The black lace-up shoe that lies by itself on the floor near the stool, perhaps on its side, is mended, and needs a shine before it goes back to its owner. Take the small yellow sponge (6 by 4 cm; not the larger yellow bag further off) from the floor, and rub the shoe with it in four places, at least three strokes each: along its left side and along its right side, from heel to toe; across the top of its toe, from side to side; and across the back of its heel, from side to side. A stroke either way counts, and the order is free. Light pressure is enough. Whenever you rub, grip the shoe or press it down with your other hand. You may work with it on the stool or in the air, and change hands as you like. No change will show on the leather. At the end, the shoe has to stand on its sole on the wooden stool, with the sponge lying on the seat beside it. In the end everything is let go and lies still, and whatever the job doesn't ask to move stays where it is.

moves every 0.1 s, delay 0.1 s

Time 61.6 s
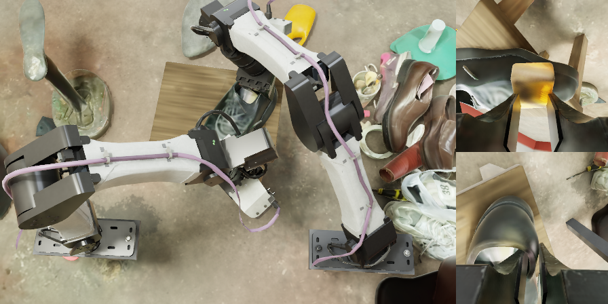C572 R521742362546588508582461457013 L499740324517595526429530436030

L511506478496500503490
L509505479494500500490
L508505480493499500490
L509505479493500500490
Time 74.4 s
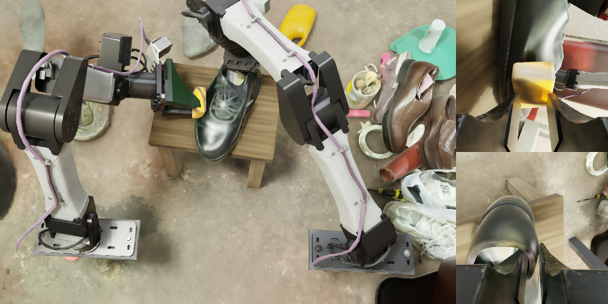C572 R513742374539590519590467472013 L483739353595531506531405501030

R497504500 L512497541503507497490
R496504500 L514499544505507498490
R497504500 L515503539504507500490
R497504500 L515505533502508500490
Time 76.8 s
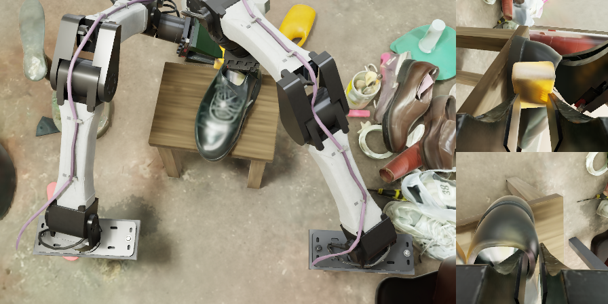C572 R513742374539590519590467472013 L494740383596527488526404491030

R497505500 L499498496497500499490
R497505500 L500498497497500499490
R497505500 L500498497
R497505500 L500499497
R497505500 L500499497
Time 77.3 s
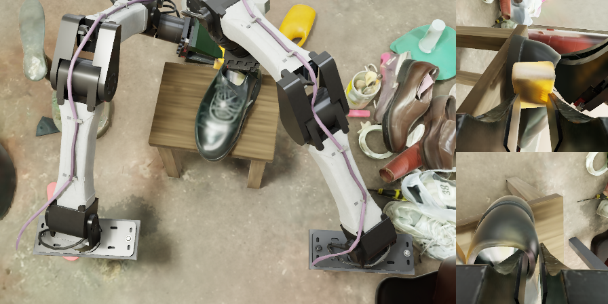C572 R513742374539590519590467472013 L494740383596526487525403492030

R497505500 L500499497
R497505500 L500499498
R497505500
R497505500
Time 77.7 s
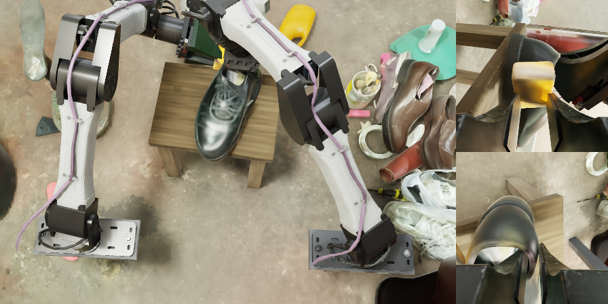C572 R513742374539590519590467472013 L494740382596525487524403495030

R497505500
R497505500 L512501509501503499490
R497505500 L524502518500506499490
R497505500 L535503527500508498490
R497505500 L529503520503507500490
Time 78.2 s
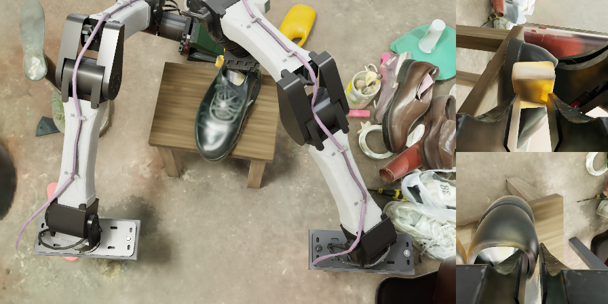C572 R513742374539590519590467472013 L498740387596521483521402498030

R497505500 L503499506504503502490
R497505500 L477495497503499504490
R497505500 L461492497503497504490
R497505500 L467491496503498504490
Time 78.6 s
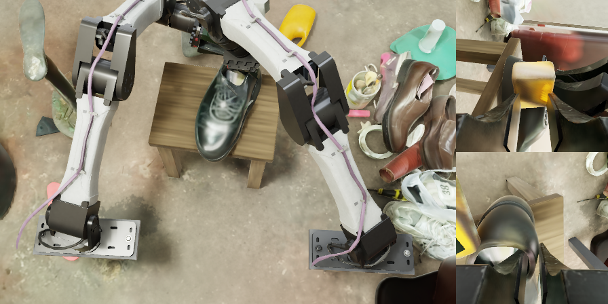C572 R513742374539590519590467473013 L498741387596520480520402498030

R497505500 L467485490506496504490
R497505500 L467479485509494504490
R497505500 L465475482512493505490
R497505500 L467473488518491505490
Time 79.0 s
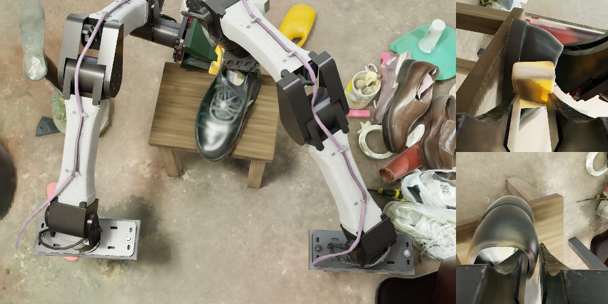C572 R513742374539590519590467473013 L489738377596519481522403510030

R497504500 L470478488519491505490
R497505500 L473485489518491507490
R497505500 L476492490518490508490
R497505500 L477496488517489509490
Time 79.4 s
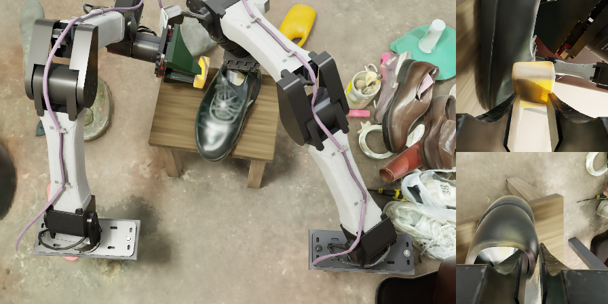C572 R513742374539590519590467473013 L482731365597520488521403508030

R497504500 L479499490517489509490
R497504500 L481501491517489510490
R497505500 L483504491518488510490
R497504500 L485506491516488510490
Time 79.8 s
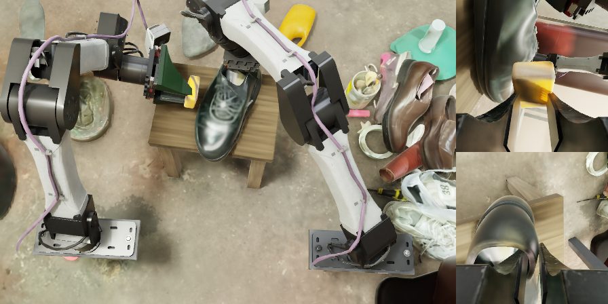C572 R513742374539590519590467473013 L478731352597523495523403508030

R497505500 L489510491516487510490
R497505500 L492513493517487510490
R497504500 L494515494517486510490
R497505500 L503518506517488509490
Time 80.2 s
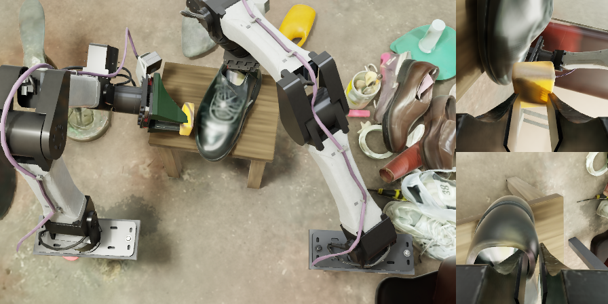C572 R513742374539590519590467473013 L477734337596527501527404511030

R497505500 L511520519518489508490
R497504500 L516515536518492507490
R497505500 L515511546516494505490
R497505500 L509506547515494505490
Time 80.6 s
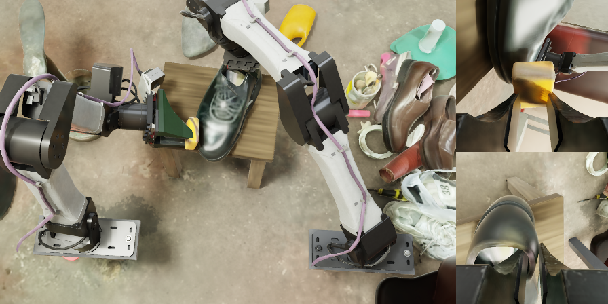C572 R513742374539590519590467473013 L480739335596529503529405510030

R497505500 L507502549516494504490
R497505500 L506501546516495504490
R497505500 L506503544514496504490
R497505500 L506503540513496504490
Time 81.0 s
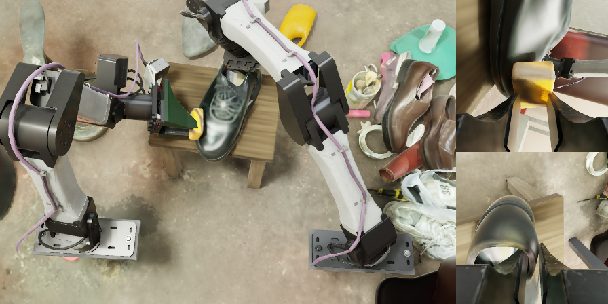C572 R513742374539590519590467473013 L482739342596528504528404507030

R497504500 L505502537512496504490
R497505500 L504503533511497504490
R497505500 L504503533511497504490
R497505500 L504503533511497504490
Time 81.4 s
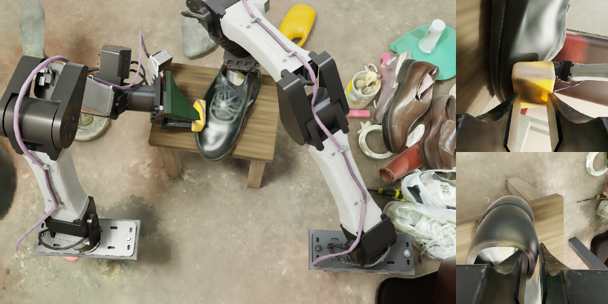C572 R513742374539590519590467473013 L483738346596527503527404507030

R497505500 L503504530512497504490
R497505500 L502504527512497505490
R497505500 L502504525513496505490
R497505500 L501504525513496505490
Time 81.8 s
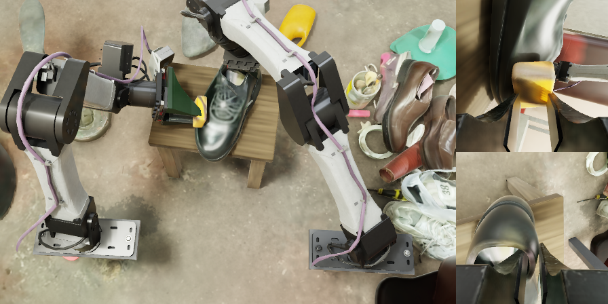C572 R513742374539590519590467473013 L483738347596527502527404507030

R497505500 L501504525513496505490
R497505500 L501504525513496505490
R497504500 L501505523511496505490
R497504500 L500507517508495505490
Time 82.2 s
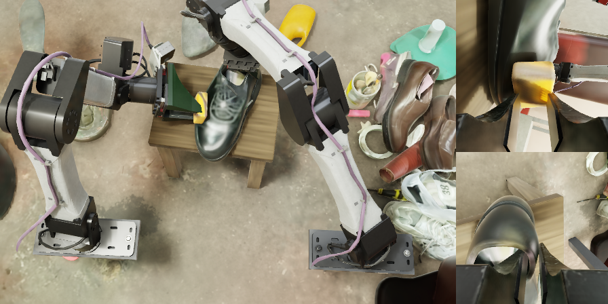C572 R513742374539590519590467473013 L484737351596527503527404501030

R497504500 L499507512506496504490
R497505500 L499506508504497504490
R497504500 L499505506503497503490
R497504500 L499504505502498502490
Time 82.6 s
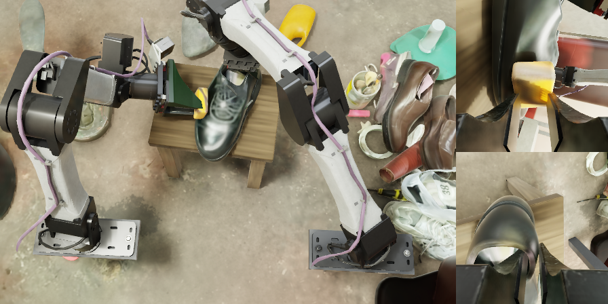C572 R513742374539590519590467473013 L484738352596529506529404499030

R497504500 L499504505502498502490
R497504500 L499504504502498502490
R497504500 L499504504502498502490
R497504500 L499504504502498502490
R497504500 L499504504502498502490
R497504500 L503502518501501501490
R497503500 L507502532501504500490
R497503500 L510500542501506500490
R497503499 L514499548504507499490
R496502498 L516499545504508499490
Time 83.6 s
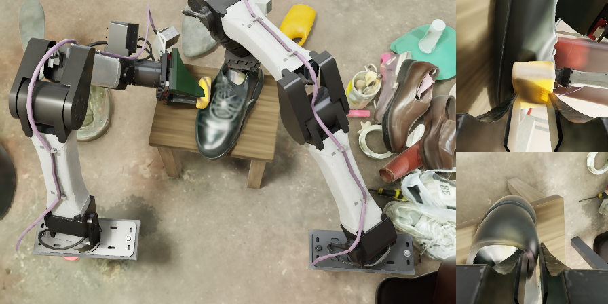C572 R513742375539590519590468470014 L486738364596527500527404499030

R496502498 L516501536501508499490
R496502498 L519504524496510499490
R496502498 L522502515490512498490
R496502498 L521499513488511496490
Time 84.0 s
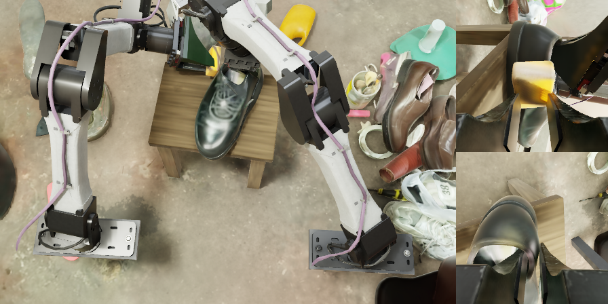C572 R513742375539590519590468470014 L491740382595530497529405487030

R496502498 L524497509487512495490
R496502498 L528495505485512495490
R496502498 L529493505484512494490
R496502498 L504486494484508494490
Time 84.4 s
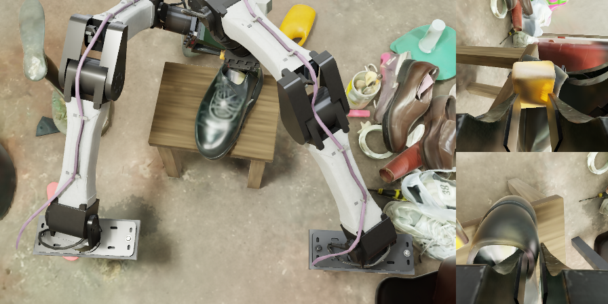C572 R513742375539590519590468470014 L501744393595530489528406482030

R496502498 L478480482484504495490
R496502498 L459475475484501496490
R496502498 L463474483487499495490
R496502498 L464468477489497494490
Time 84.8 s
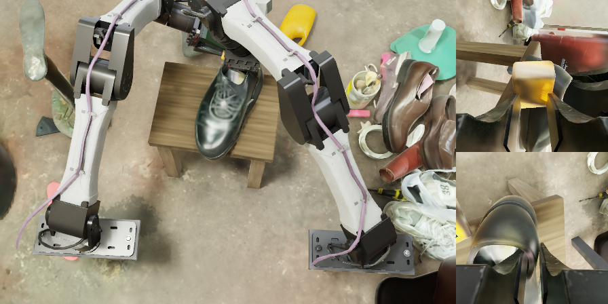C572 R513742375539590519590468470014 L495745391594532484530406486030

R496502498 L468462468491495494490
R496502498 L469456461492494494490
R496502498 L472450466498492493490
R496502498 L473452471502491494490
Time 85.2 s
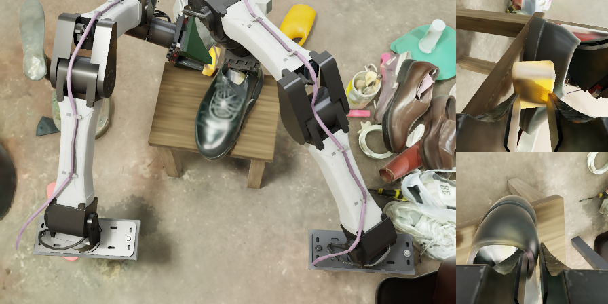C572 R513742375539590519590468470014 L486742379594532487531405494030

R496502498 L476458471501491494490
R496502498 L480467469500491495490
R496502498 L482473465499490496490
R496502498 L484477466498491497490
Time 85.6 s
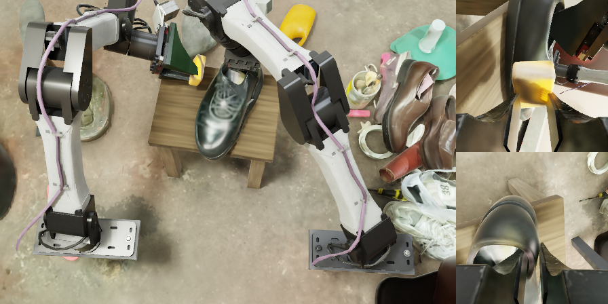C572 R513742375539590519590468470014 L480737367594533495532406493030

R496502498 L486478466499490497490
R496502498 L488481465500490496490
R496502498 L489483464499490496490
R496502498 L494488465499491496490
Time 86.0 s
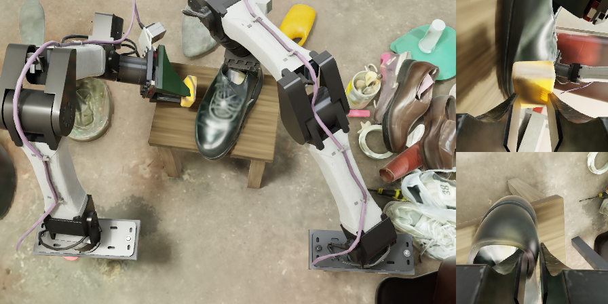C572 R513742375539590519590468470014 L476736354594535504535407496030

R496502498 L497493466500491497490
R496502498 L499496464500491497490
R496502498 L507500474500493496490
R496502498 L515502486500495495490
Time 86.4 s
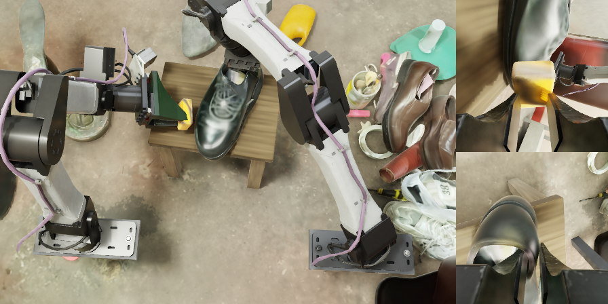C572 R513742375539590519590468470014 L475739343592537513538407500030

R496502498 L520498503500499494490
R496502498 L518496511499502494490
R496502498 L511494510497502495490
R496502498 L509490513498503495490
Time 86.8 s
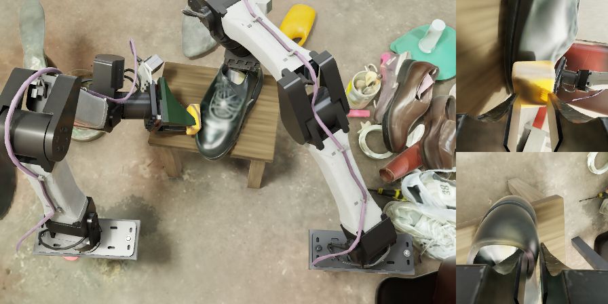C572 R513742375539590519590468469014 L480742346592536515537407498030

R496502498 L508489511498504495490
R496502498 L508490509497504495490
R496502498 L507491505495505495490
R496502498 L507492501494505495490
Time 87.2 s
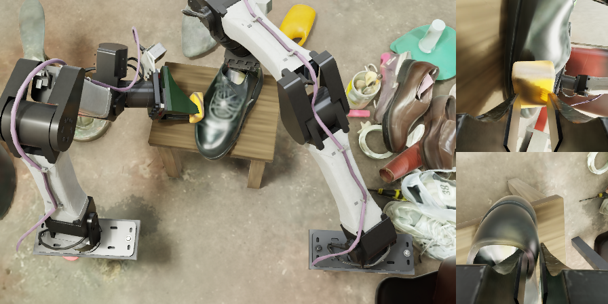C572 R513742375539590519590468469014 L481741352593535515536407495030

R496502498 L507492500494505495490
R496502498 L506493499495505496490
R496502498 L507492502496505496490
R496502498 L507492502497505496490
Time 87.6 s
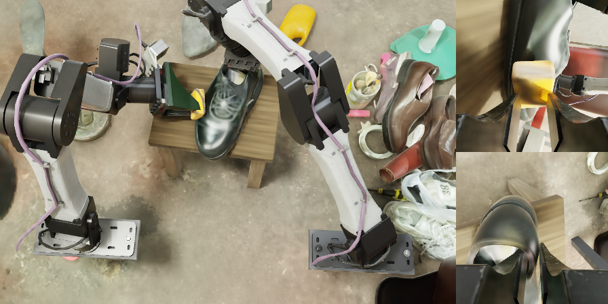C572 R513742375539590519590468470014 L482741353593534512534406499030

R496502498 L507492501499504496490
R496502498 L506491501501504497490
R496502498 L506491501501503497490
R496502498 L506491501501503497490
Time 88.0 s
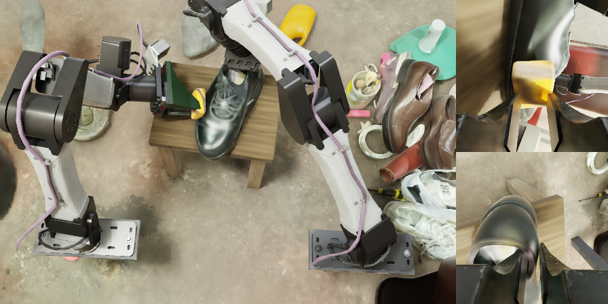C572 R513742375539590519590468470014 L482741353594534510534406500030

R496502498 L505492500501503497490
R496502498 L505492500501503497490
R496502498 L505492500501503497490
R496502498 L505493498500503497490
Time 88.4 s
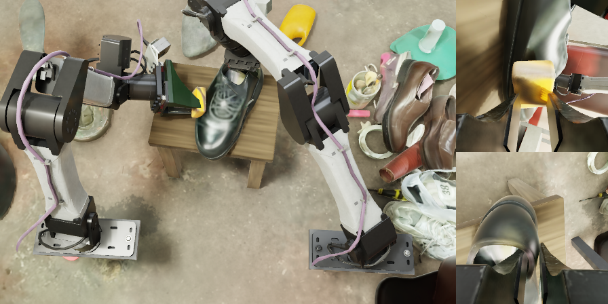C572 R513742375539590519590468470014 L482741354594533511534406499030

R496502498 L504494497500503497490
R496502498 L503495496499502497490
R496502498 L503495496499502498490
R496502498 L502496496499502498490
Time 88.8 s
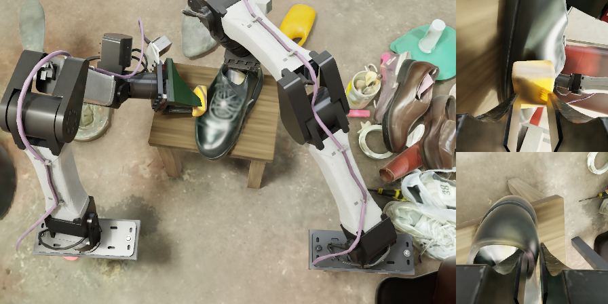C572 R513742375539590519590468470014 L483740354594533510533406498030

R496502498 L502496497499502498490
R496502498 L506495511498506497490
R496502498 L509494525498509497490
R496502498 L511495536498512498490
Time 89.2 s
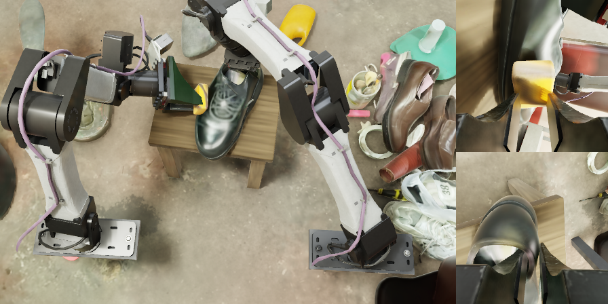C572 R513742375539590519590468470014 L485738359595530506530405497030

R496502498 L506500525499508500490
R496502498 L506505520496508501490
R496502498 L507509515492508501490
R496502498 L509508520491508501490
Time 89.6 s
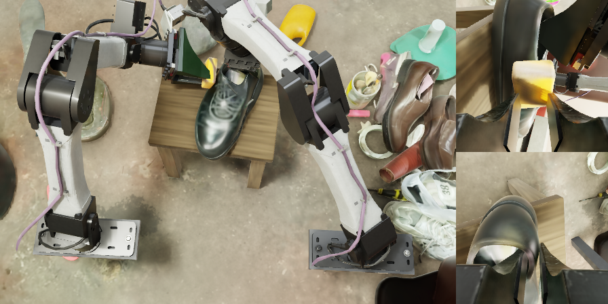C572 R513742375539590519590468470014 L489737372596528498527404489030

R497502498 L513507520492509500490
R496502498 L517507517491510500490
R496502498 L516507514489510500490
R496502498 L519508511487509500490
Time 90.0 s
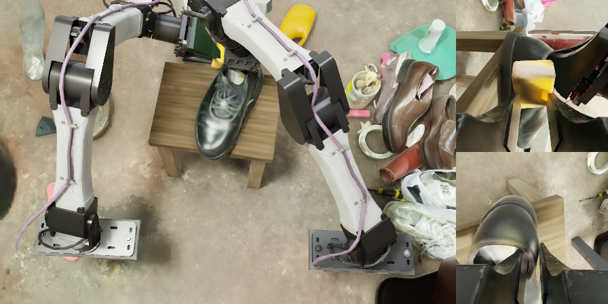C572 R513742375539590519590468470014 L495738386596527490525405483030

R496502498 L522507508486509500490
R496502498 L523506507485509500490
R496502498 L498500497486505501490
R496502498 L470494487485501502490
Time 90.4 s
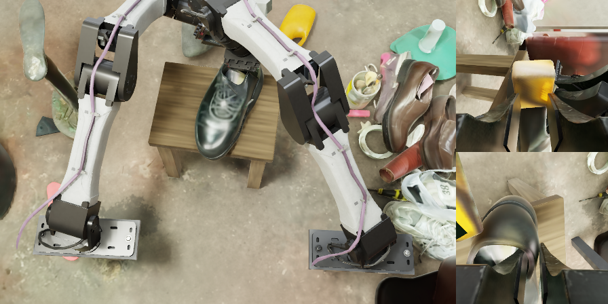C572 R513742375539590519590468470014 L506741394595526480522405479030

R496502498 L448488481484497502490
R496502498 L452486490488496501490
R496502498 L453481481489494501490
R496502498 L459476471491493501490
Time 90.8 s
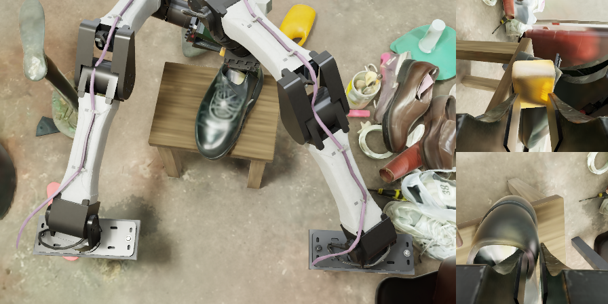C572 R513742375539590519590468470014 L495742390594527480525404487030

R496502498 L459470466493492501490
R496502498 L464464472501491500490
R496502498 L464465476505489500490
R496502498 L466472476503488501490
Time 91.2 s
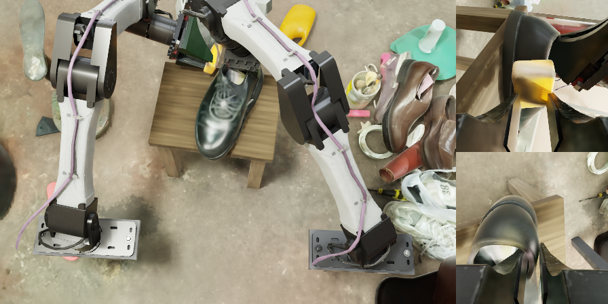C572 R513742375539590519590468470014 L487736377595527484526404493030

R496502498 L469480473502488502490
R496502498 L472487470501488503490
R496502498 L474490470500489503490
R496502498 L477493469501488504490
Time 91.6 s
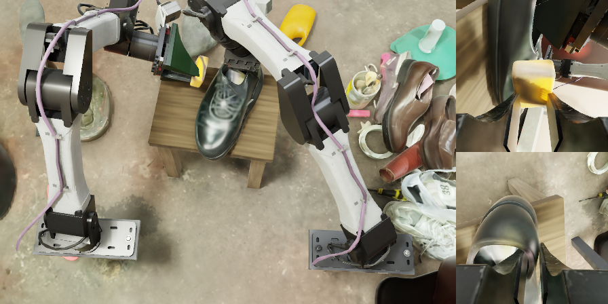C572 R513742375539590519590468470014 L481733365596528492528404494030

R496502498 L479495468501488504490
R496502498 L480497468501488504490
R496502498 L484501469501488503490
R496502498 L488507469501487503490
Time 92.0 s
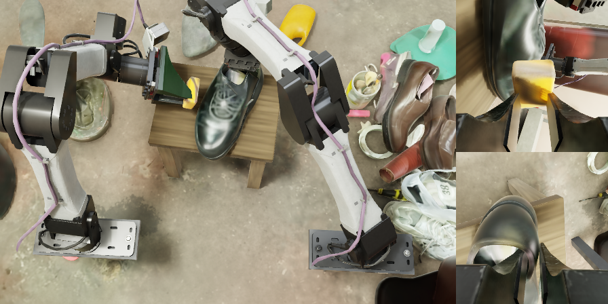C572 R513742375539590519590468470014 L478733353595531500531405494030

R496502498 L490510468500487503490
R496502498 L498513480500489503490
R496502498 L507515492502491502490
R497502498 L512511508502494501490
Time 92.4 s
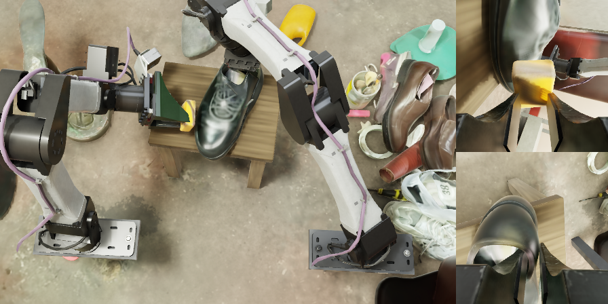C572 R513742375539590519590468470014 L478737344594533508533406497030

R496502498 L512508515500497500490
R496502498 L505506516498497501490
R496502498 L502503519498498501490
R496502498 L501501517
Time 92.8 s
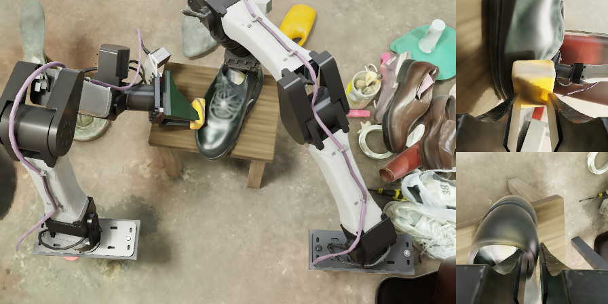C572 R513742375539590519590468470014 L482738348595532508532405494030

R496502498 L500503514497499501490
R496502498 L499504509495499501490
R496502498 L498504506494500501490
R496502498 L498504504493500501490
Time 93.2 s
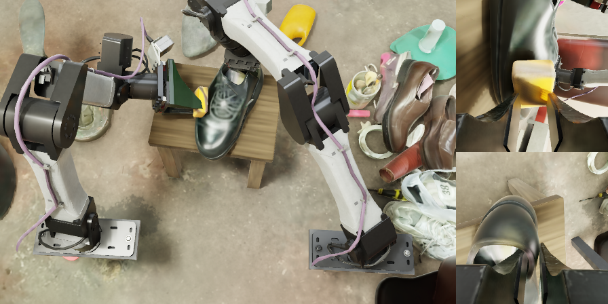C572 R513742375539590519590468470014 L484738354595531508532406492030

R496502498 L498504502493501501490
R497502498 L498504501494501501490
R497502498 L497504498494501501490
R496502498 L496503496495500501490
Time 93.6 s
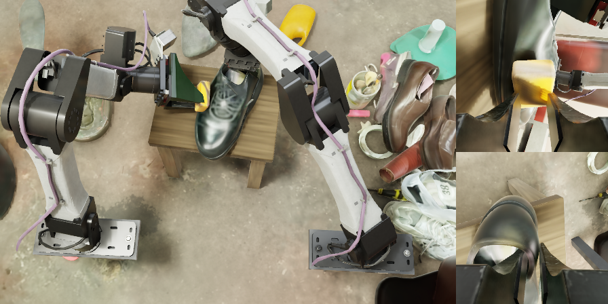C572 R513742375539590519590468470014 L485738356595531507532405492030

R496502498 L495503495495500501490
R496502498 L495503495495500501490
R496502498 L495503495495500501490
R496502498 L495503494495500501490
